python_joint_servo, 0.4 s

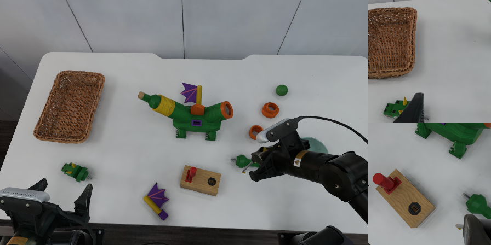R joints 27 53 -40 9 46 -7, 207 -173 247, 42 40 -81, 52 -84 -14, 18. L joints 2 1 -28 -8 62 9, 115 281 288, 86 -9 -51, -11 -99 -1, 99. Camera -3 -1 855, 44 3 -90, 1 -100 -3
right.servo_j([0.463, 0.929, -0.701, 0.164, 0.803, -0.130])
right.gripper.move(0.018)
left.servo_j([0.034, 0.019, -0.489, -0.143, 1.076, 0.152])
left.gripper.move(0.099)

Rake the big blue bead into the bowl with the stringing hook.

right.servo_j([1.016, 1.135, -0.732, -0.277, 0.620, 0.433])
right.gripper.move(0.000)
